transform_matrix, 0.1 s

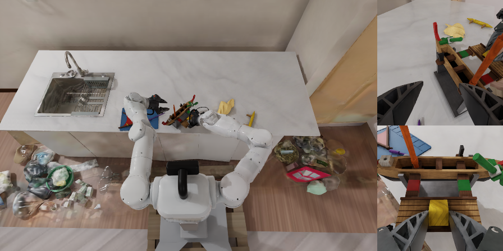R 544 -31 119, 47 47 -74, 71 -70 1, 24. L 630 126 161, 27 -75 -60, -94 -33 0, 49. Camera -182 -29 1351, 48 1 -88, -2 -100 -2
right matrix: 0.518 0.712 0.474 0.544 0.535 -0.702 0.470 -0.031 0.668 0.011 -0.744 0.119; gripper: 0.024
left matrix: 0.203 -0.942 0.266 0.630 -0.566 -0.335 -0.754 0.126 0.799 0.003 -0.601 0.161; gripper: 0.049

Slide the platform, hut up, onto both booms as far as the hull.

right matrix: 0.520 0.712 0.473 0.549 0.533 -0.702 0.471 -0.026 0.667 0.007 -0.745 0.119; gripper: 0.000
left matrix: 0.203 -0.942 0.266 0.630 -0.566 -0.335 -0.754 0.126 0.799 0.002 -0.601 0.161; gripper: 0.050
